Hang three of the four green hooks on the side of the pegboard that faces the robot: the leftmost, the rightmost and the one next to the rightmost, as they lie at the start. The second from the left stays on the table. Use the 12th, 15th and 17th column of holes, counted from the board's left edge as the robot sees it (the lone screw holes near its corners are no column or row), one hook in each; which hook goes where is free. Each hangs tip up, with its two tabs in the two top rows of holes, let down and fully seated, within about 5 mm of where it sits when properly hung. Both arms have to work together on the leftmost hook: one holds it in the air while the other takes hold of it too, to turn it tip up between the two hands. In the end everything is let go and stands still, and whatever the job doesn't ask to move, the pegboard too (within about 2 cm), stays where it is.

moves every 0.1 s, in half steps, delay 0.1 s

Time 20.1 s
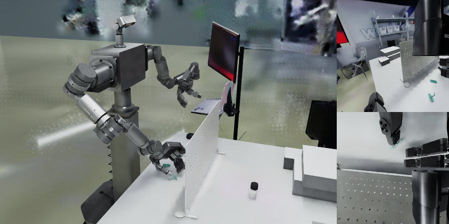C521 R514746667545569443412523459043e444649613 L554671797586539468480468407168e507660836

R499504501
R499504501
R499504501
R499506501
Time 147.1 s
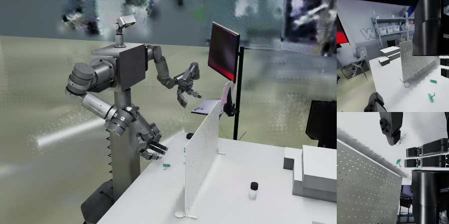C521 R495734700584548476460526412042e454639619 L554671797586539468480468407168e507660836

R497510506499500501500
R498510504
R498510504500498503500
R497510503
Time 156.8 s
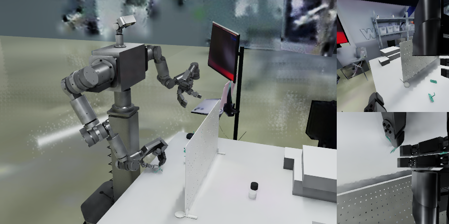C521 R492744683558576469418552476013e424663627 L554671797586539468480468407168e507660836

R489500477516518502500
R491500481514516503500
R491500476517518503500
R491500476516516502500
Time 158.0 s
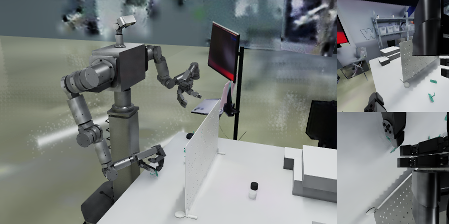C521 R487743667541589480416546529013e410668631 L554671797586539468480468407168e507660836

R491504478516516502500
R491504478517516501500
R491502476517516501500
R491502478517516501500
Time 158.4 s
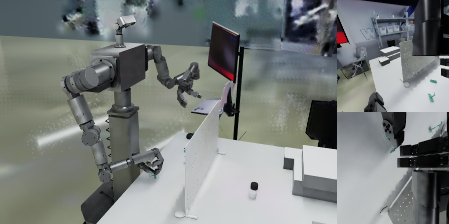C521 R485744661537592485420539545013e409669632 L554671797586539468480468407168e507660836

R491502478517518501500
R489504477517518501500
R491504478517516501500
R492504480517518501500
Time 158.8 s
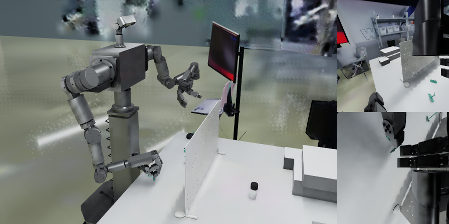C521 R484744655533594493426531560013e407669635 L554671797586539468480468407168e507660836

R491504478517520501500
R489504480516516499500
R491504478516518499500
R492504477517520501500
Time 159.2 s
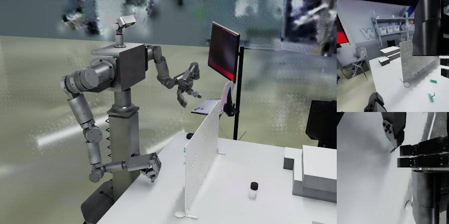C521 R482744650531595501436520574013e405669637 L554671797586539468480468407168e507660836

R494504481517516501500
R492504480517518501500
R491504476518522502500
R494504481514516500500
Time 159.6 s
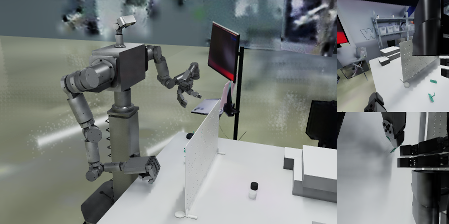C521 R481744645530595510446508584013e404669639 L554671797586539468480468407168e507660836

R492504480516518502500
R491504478518522502500
R492502483516516502500
R493502484516514502500
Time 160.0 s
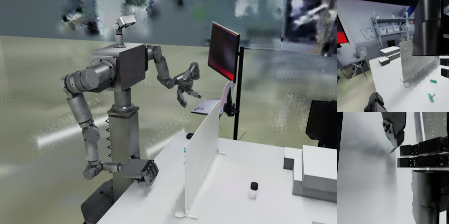C521 R479745642531594517458497591013e401669640 L554671797586539468480468407168e507660836

R492502480517518503500
R492502480517518503500e459498497
R493502484514516503500
R495500486513514502500
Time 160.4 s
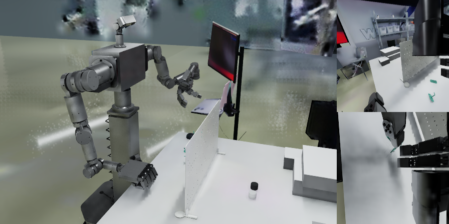C521 R478746637531592524469486594014e395669639 L554671797586539468480468407168e507660836

R495502489514514503500
R495502489511512503500
R496500490511512500500
R497502491511512500500
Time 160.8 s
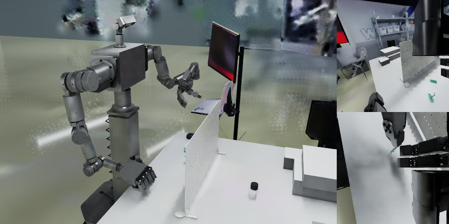C521 R477746635532590530479476595014e390668640 L554671797586539468480468407168e507660836

R496502493510512502500
R497500494510510502500
R497502494510510502500
R499500496506506500500
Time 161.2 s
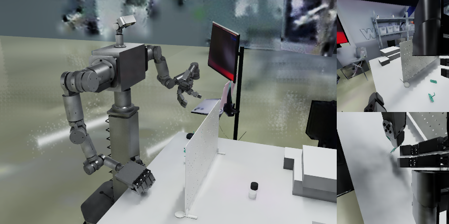C521 R476747633534588534487468594014e389667641 L554671797586539468480468407168e507660836

R499500496506506500500
R497502494507508502500
R499502496507508502500
R500500497507508502500
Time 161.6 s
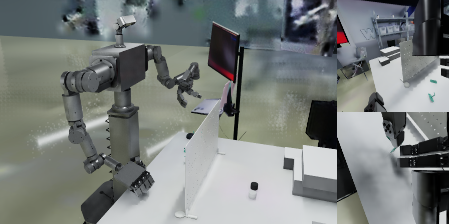C521 R476747632535586537492464593014e388667642 L554671797586539468480468407168e507660836

R499500496507508502500
R497502497506506500500
R499502496506506500500
hold
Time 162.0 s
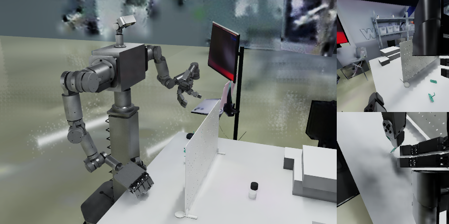C521 R476747631536585539497460592014e388666643 L554671797586539468480468407168e507660836

R499500499506506500500
R497500497508508500500
R499500496510510502500
R499502496508510503500
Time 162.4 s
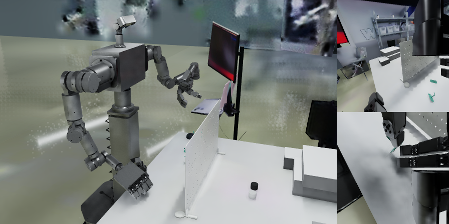C521 R476747631537583541502455589014e387666644 L554671797586539468480468407168e507660836

R500502497507510502500
R499502499508508500500
R499500499506504500500
Re500496508
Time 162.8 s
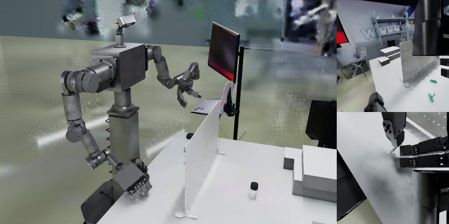C521 R476748631539581544507450587014e387665646 L554671797586539468480468407168e507660836

Re503496509
hold
hold
hold
